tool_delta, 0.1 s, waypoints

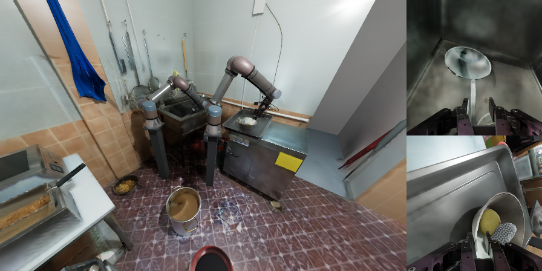R 539 525 1158, -52 82 -23, -75 -57 -33, 26. L -181 757 1584, -57 75 -34, -74 -28 61, 39. Camera 600, 1 54 84, 100 -1 0

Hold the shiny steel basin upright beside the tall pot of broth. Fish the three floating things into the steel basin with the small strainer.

R500518443500500500499 L541519450500500500499
